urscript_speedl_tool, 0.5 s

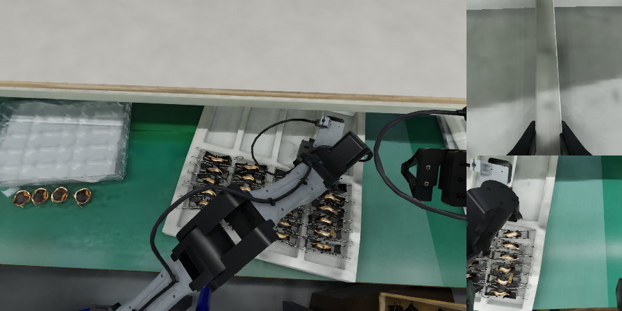R 308 382 143, 4 87 48, 100 -1 -6, 98. L 223 674 326, 17 68 71, 97 2 -24, 16. Camera 708, 0 92 40, 100 0 0

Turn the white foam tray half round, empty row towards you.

speedl(in_tool([0.000, 0.000, 0.000, 0.00, 0.00, 0.00]), a=5) # right
rq_move(0) # right
speedl(in_tool([-0.006, 0.027, 0.002, -0.11, 0.00, 0.05]), a=5) # left
rq_move(255) # left
